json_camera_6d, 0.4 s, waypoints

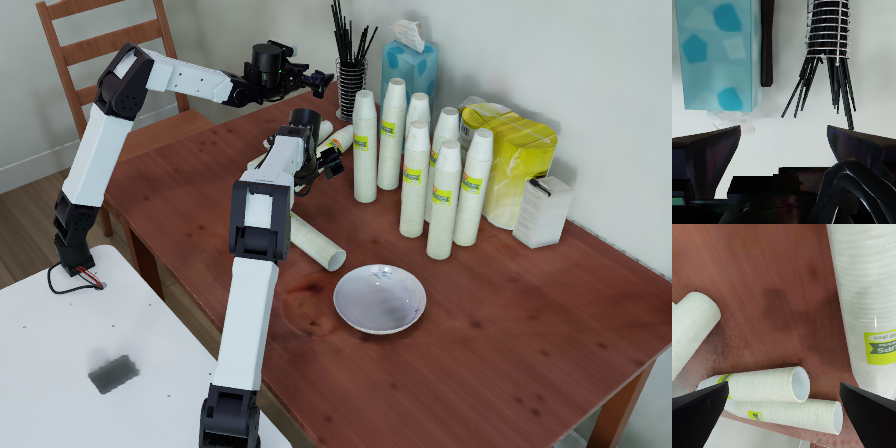R -56 -81 1474, 8 27 96, -88 48 -6, 80. L -42 -353 1599, 66 -35 67, -75 -40 53, 77. Camera 988, 0 -77 -64
{"right": {"position": [-0.056, -0.081, 1.474], "rotation": [0.472, 0.838, -0.274, -0.878, 0.476, -0.059], "gripper": 0.080}, "left": {"position": [-0.042, -0.353, 1.599], "rotation": [-0.082, 0.851, 0.519, -0.750, -0.396, 0.530], "gripper": 0.077}}

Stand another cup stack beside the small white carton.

{"right": {"position": [-0.086, -0.034, 1.448], "rotation": [0.656, 0.646, -0.389, -0.754, 0.553, -0.353], "gripper": 0.080}, "left": {"position": [-0.042, -0.353, 1.599], "rotation": [-0.082, 0.850, 0.520, -0.750, -0.396, 0.530], "gripper": 0.078}}
